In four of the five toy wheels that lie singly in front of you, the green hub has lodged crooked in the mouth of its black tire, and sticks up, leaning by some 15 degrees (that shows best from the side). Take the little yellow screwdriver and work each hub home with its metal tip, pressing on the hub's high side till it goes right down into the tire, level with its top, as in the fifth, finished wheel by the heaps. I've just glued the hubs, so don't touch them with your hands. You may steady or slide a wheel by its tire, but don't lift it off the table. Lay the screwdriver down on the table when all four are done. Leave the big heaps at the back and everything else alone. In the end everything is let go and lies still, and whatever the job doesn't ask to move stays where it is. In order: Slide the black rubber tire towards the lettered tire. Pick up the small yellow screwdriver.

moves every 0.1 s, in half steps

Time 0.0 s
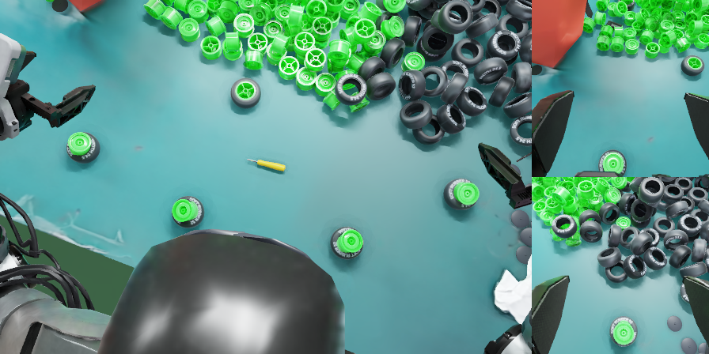C578 R572632291479561576597501525082e567626228 L439632312539560570586503449082e423628249

R476516501500484498460 L493514495495508505460
R449530502497470496460 L485528489490516510460
R429540503497462496462 L479534486488520513467
R421538504499460496481 L479532486490522512486
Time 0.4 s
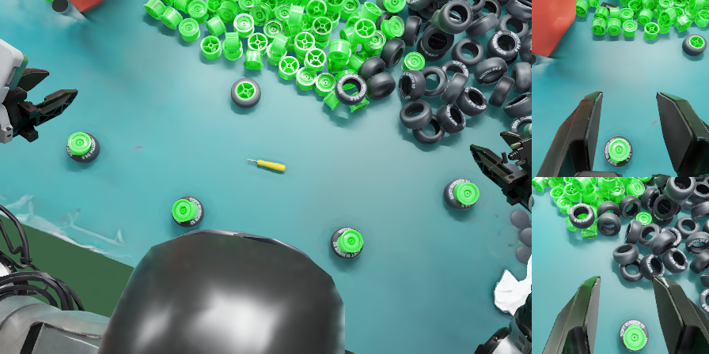C578 R565638291469563571592501539033e565628227 L436637310541567562581504442038e421627247

R437530503499468496493e498504488 L484524491493516508495
R437530503501470496500e500500490 L485524489493516508500
R429534503499468496500 L483528487494516509500
R427532505502468498500 L479528488494516509500
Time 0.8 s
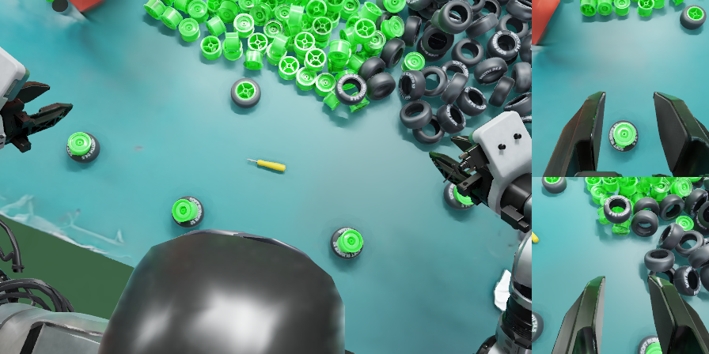C578 R554645291458565563583500555029e564630226 L433643307544571554575504434035e420626244

R429534504500470498500 L477528488494516509500
R427536505502470498500 L477530486494516511500e485480487
R427538505499470496500 L475532487492516512500e485478487
R427538505499470496500 L481532488494516509500
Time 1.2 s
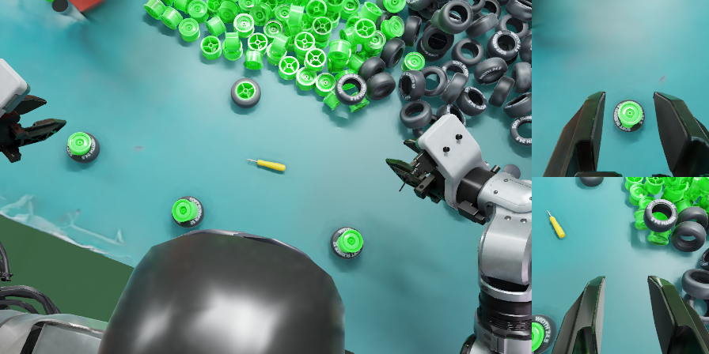C578 R542652292448566554572500569029e561632227 L429649304544577546568504427035e418623242

R429540504499470496500 L480532490493516508500
R429540504501470496500 L479534486494516509500
R429540504501470496500 L475534487492516510500
R427542505501468496500 L474536485492516512500e492480502
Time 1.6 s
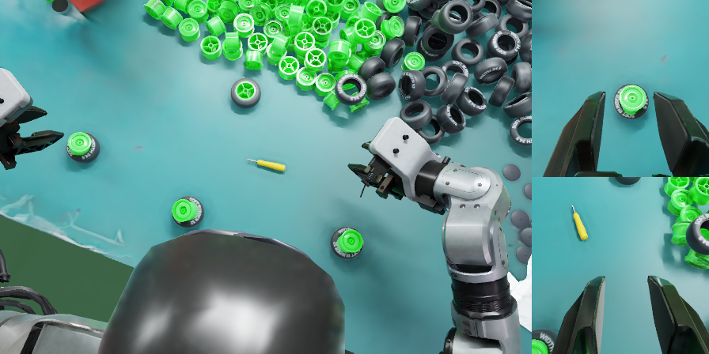C578 R530659292441568543559499581029e558634230 L425655302545581537560503420035e417622242

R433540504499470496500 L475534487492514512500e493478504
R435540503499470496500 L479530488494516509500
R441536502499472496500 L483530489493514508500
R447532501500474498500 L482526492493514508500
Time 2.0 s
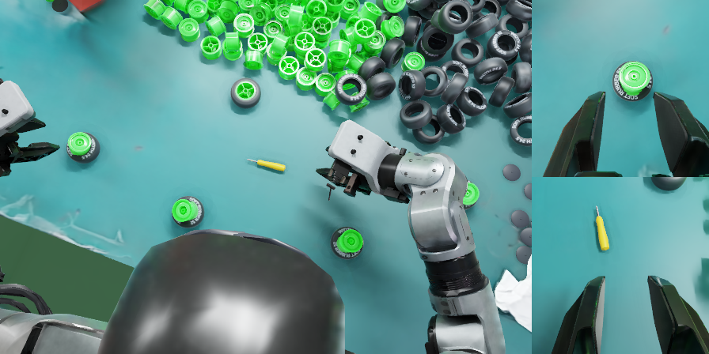C578 R520667293436570532544500590029e555635235 L422661299544585529553502415035e417620243

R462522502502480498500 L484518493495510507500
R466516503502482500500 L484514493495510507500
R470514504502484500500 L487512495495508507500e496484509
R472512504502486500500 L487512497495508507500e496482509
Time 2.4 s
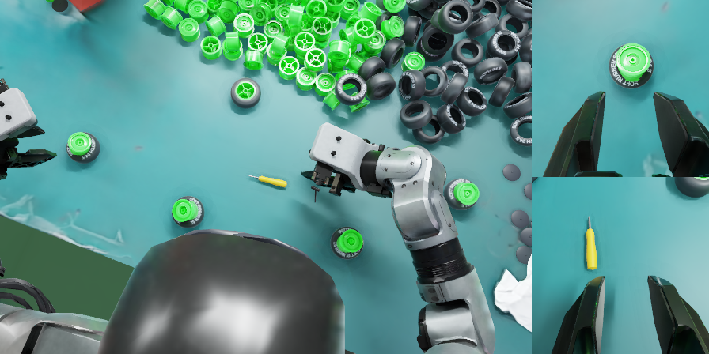C578 R515671293434571525535500594029e553636238 L420665298541588523547501412035e417620245

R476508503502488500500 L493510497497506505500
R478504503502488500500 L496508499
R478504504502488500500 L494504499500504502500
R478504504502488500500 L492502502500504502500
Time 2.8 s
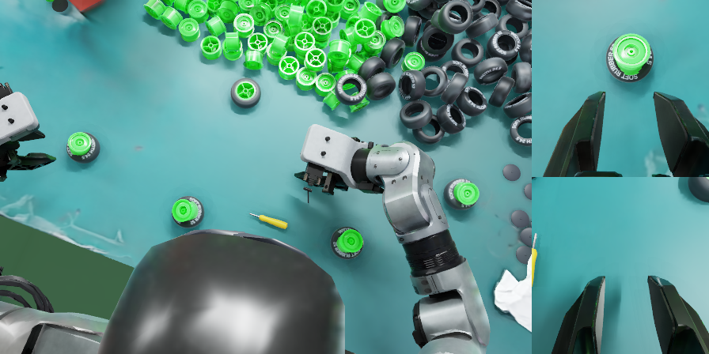C578 R512673293433572521530500595029e552636239 L419667297541589521545500411035e417619246

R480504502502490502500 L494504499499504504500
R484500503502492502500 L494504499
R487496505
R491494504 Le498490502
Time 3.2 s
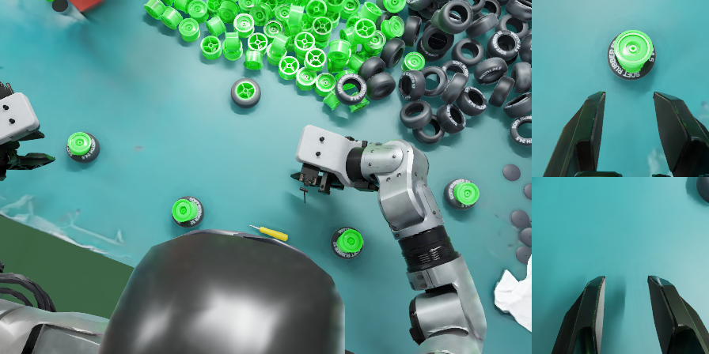C578 R511674293433572519527500596029e551635241 L418668297540590519544500410035e417619247

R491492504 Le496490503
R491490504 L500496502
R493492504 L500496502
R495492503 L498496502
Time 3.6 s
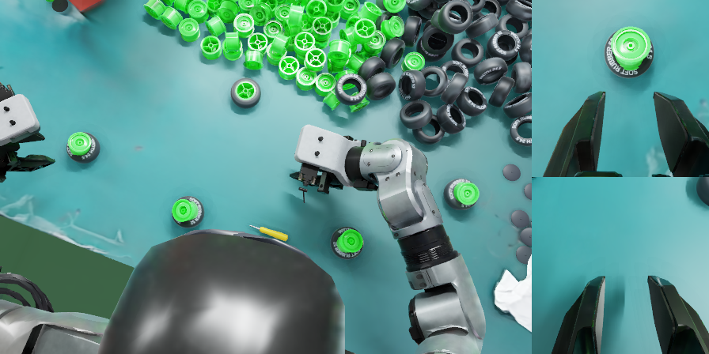C578 R511674294433572519527499596029e551635241 L418668297540590519543500410035e417618247

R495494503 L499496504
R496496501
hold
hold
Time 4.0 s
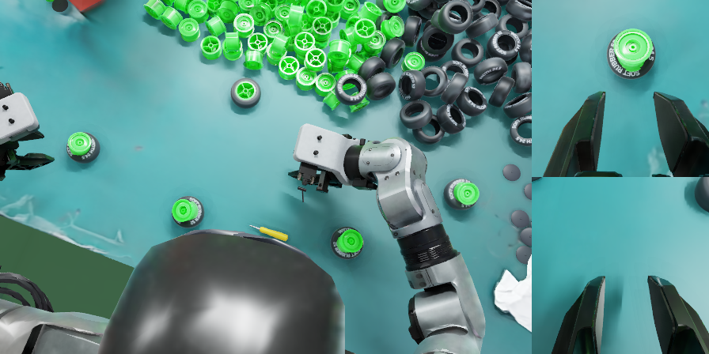C578 R510673294432571519526498597029e551636241 L418667297540590519544500410035e417618247

hold
hold
R500496469497504495500
R500492441496506489500
R500490439497506486500
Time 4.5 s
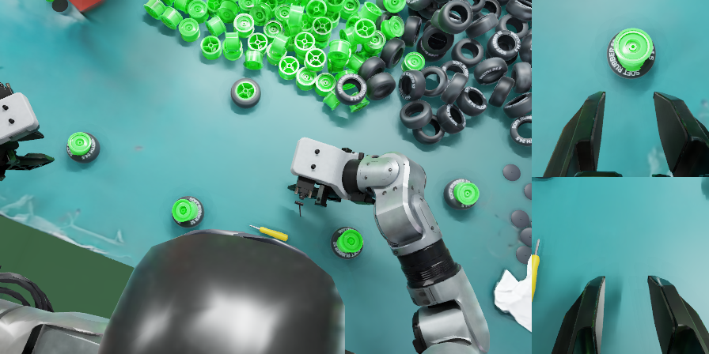C578 R510673289434573519527500596029e552636237 L418667297540590519544500410035e417618247

R497488437498506488500
R499494435498506488500
R501496438498506488500
R500496463498504492500
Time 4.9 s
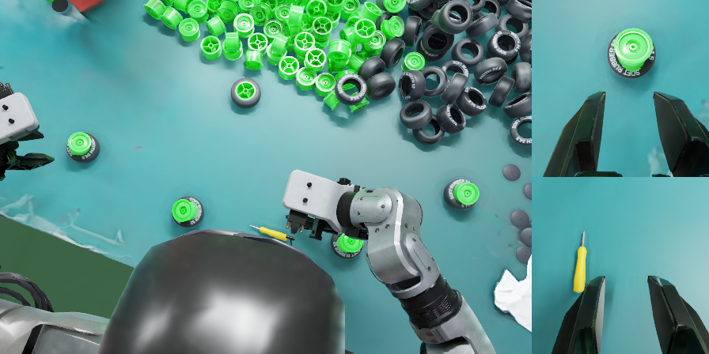C578 R509671276440578519530500596029e554638229 L418667297540590519544500410035e417617247

R502500469499504494500
R504506469496504493500
R503508467496504493500
R503506473498504492500
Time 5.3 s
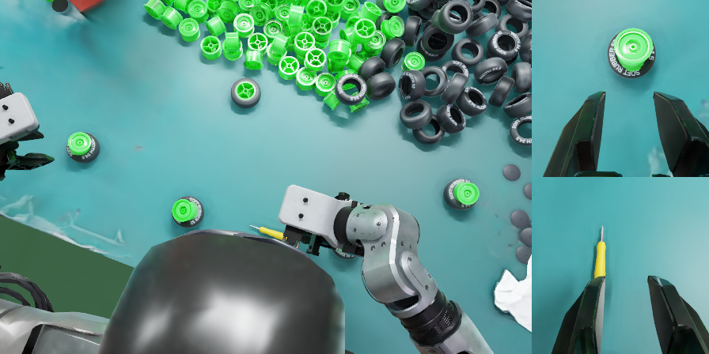C578 R509671272442580519531500595029e554638227 L418667297540590519544500410035e417617247

R503506475499504494500
R504506479499504494500
R504506479497504495500
R504506479497504495500
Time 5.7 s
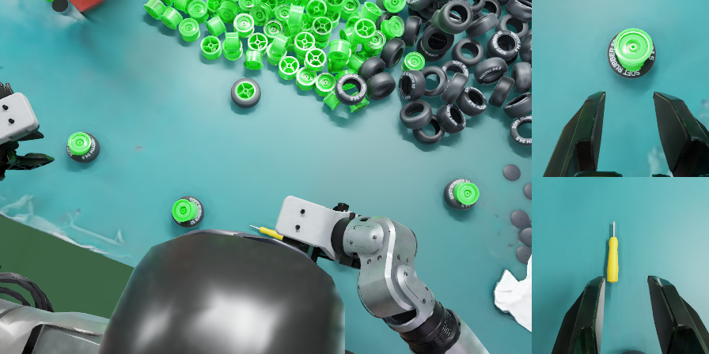C578 R509671268445581520532499595029e555638224 L418667297540590519544500410035e417617247

R504506479497504496500
R503506485
R504506491
R503506495
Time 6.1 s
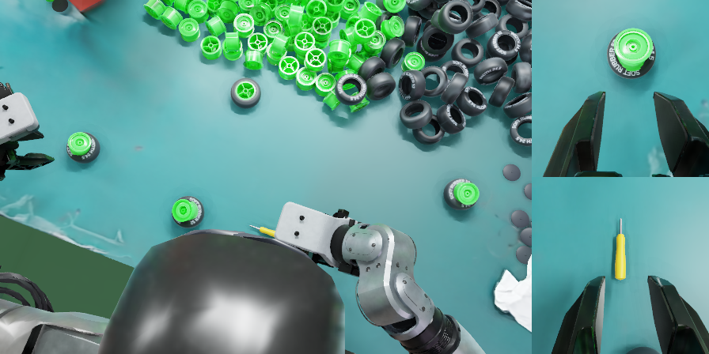C578 R509671266446582520533499594029e555638223 L418667297540590519544500410035e417617247

R503506495
R503506495
R503504495
R503504495
R502502498
hold
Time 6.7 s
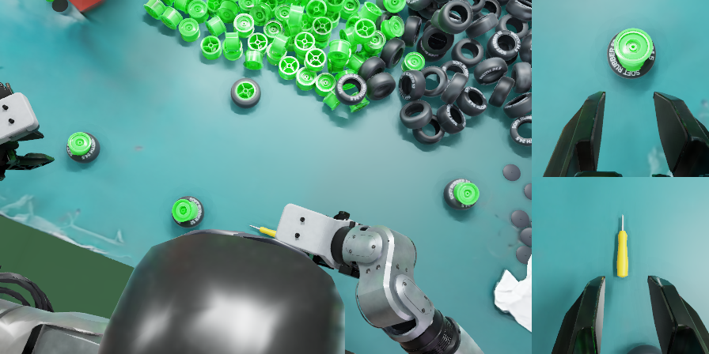C578 R509672266446582520534499594029e555638223 L418667297540590519544500410035e417617247

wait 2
R488514502 L504518499
R477526505 L508536500
R469538507 L510550500
R467540509500498498500 L510554498
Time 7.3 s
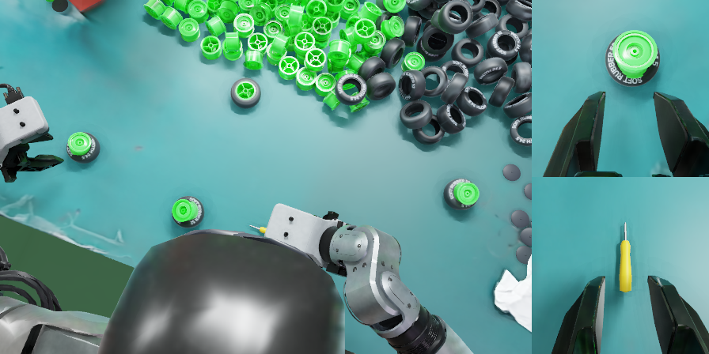C578 R505676267446582520534500594029e552640223 L420673298541589520544501410035e418620248

R479536506 L506546499
R490534502 L504540497
R496526501 L506526499
R496522499 L510518500
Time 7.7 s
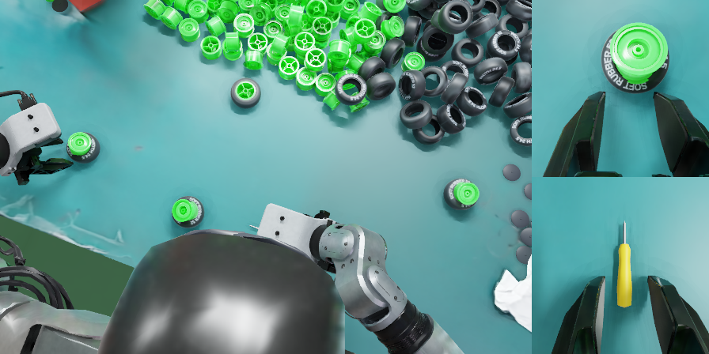C578 R504681268448583520534498594029e550641223 L421678298540589520544501410035e420623250

R495512497 L517510505
R497508496 L524506507
R499508494496502499471 L531504510500510500500
R501508494496502499471 L537504511500518500500
